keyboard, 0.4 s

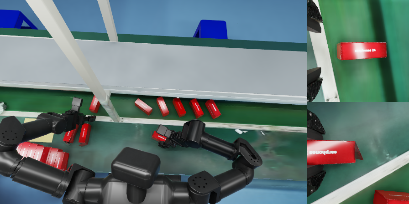R 71 1214 210, -38 91 18, 44 1 90, 40. L -404 1195 355, 11 90 42, 97 0 -26, 64. Camera 1277, 1 94 35, 100 -1 0

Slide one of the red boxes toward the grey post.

R> a72 f7 w5 q16 x14
